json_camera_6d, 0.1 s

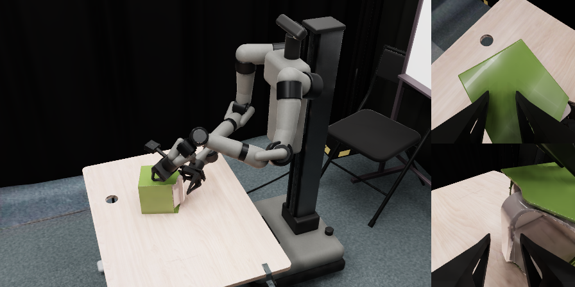R -125 177 1819, -41 76 -50, -90 -25 37, 44. L -215 119 1759, -53 47 70, 51 -48 71, 39. Camera 1245, 0 -83 -56
{"right": {"position": [-0.125, 0.177, 1.819], "rotation": [-0.157, -0.599, -0.785, -0.896, -0.247, 0.368], "gripper": 0.044}, "left": {"position": [-0.215, 0.119, 1.759], "rotation": [-0.674, -0.739, -0.015, 0.511, -0.481, 0.712], "gripper": 0.039}}

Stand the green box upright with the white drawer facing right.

{"right": {"position": [-0.131, 0.187, 1.812], "rotation": [-0.152, -0.603, -0.783, -0.898, -0.246, 0.364], "gripper": 0.041}, "left": {"position": [-0.212, 0.126, 1.765], "rotation": [-0.684, -0.730, -0.008, 0.508, -0.484, 0.713], "gripper": 0.040}}
